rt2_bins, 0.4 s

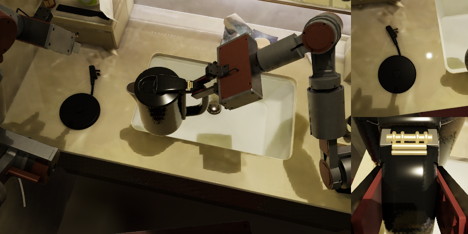R 496 -68 219, 9 74 -67, 99 -12 0, 27. L 574 239 338, 44 -21 -87, -42 -91 1, 84. Camera 65 30 947, 44 -4 -90, -10 -100 0

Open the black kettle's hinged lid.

0 128 128 128 128 128 128 255 130 112 120 126 128 100 0
